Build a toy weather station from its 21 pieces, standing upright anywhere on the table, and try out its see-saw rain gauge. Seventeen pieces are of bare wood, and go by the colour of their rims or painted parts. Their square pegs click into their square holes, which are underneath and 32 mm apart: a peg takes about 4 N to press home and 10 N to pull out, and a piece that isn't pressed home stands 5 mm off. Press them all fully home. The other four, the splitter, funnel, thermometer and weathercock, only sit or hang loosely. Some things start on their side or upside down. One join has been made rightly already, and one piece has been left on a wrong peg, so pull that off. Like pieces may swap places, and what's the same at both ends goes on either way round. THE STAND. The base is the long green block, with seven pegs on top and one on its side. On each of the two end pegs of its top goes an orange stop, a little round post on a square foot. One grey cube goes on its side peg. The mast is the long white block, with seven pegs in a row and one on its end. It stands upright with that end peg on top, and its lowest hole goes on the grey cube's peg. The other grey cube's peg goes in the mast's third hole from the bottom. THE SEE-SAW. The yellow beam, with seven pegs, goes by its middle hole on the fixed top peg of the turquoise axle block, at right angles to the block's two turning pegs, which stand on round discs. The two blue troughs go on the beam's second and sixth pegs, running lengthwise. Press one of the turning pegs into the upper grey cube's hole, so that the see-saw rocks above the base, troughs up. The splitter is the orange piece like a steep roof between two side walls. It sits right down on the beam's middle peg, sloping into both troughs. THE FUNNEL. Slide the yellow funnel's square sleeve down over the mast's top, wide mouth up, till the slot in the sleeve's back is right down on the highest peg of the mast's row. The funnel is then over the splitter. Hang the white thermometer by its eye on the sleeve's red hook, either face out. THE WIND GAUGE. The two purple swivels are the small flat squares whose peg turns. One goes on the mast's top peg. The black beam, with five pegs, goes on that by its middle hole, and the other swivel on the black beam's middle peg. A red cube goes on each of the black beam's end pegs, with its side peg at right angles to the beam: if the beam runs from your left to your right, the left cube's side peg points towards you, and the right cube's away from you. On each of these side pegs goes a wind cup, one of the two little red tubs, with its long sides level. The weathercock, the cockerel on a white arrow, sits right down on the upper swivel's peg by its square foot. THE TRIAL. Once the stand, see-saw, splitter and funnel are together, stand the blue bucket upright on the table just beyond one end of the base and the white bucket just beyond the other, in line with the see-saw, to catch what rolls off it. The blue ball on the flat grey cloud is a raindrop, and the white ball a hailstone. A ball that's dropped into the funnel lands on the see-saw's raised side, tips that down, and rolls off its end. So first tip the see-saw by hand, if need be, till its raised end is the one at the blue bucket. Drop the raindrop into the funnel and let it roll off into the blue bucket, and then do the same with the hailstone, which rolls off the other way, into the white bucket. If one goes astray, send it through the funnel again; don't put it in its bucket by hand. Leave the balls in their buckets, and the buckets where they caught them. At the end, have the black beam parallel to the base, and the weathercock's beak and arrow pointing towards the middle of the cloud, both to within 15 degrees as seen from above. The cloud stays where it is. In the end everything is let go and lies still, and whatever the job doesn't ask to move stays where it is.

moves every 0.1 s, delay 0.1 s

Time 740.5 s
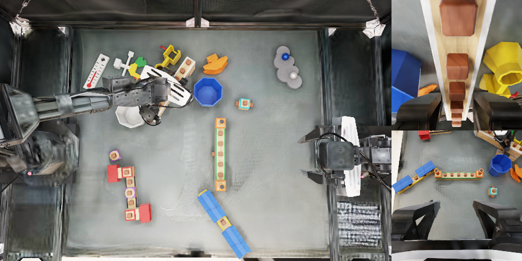C584 R560651250443582499499498400055 L491704312528587540583500444031

L505492504
L504496500
L503497499
L501499497
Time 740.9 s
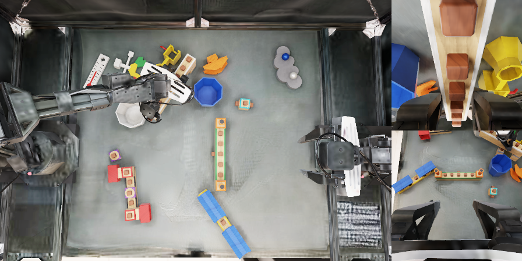C584 R560651250443582499499498400055 L491703314528587540583499445031

L502499497
L503498497
L503497498
L503497498
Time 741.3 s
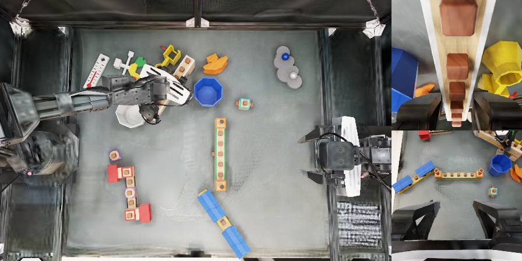C584 R560651250443582499499498400055 L490704313528587541584499445031

L503496498
L503496499
L503496498
L503496498
L503496498
L503496498
L502496499
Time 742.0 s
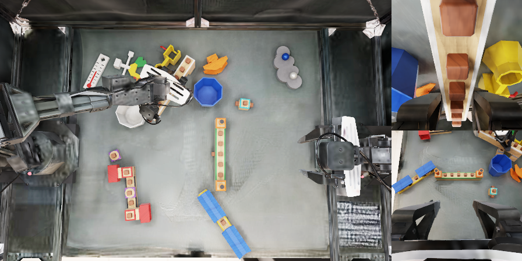C584 R560651250443582499499498400055 L491704313529587541583499445031

L502497499
L501497500
L501497500
L500497501
L500498501
L500498501
L500498502
L500498501
L500498501
hold
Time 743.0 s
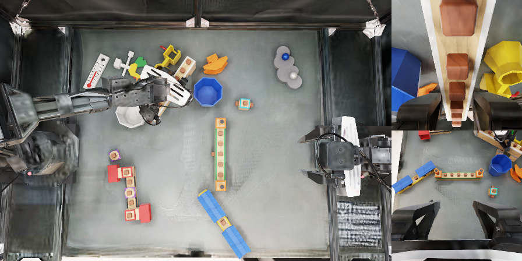C584 R560651250443582499499498400055 L491704312529586541583499444031

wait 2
L499500502
L498500502
L498503501
L498504501
L497505501
L497505501
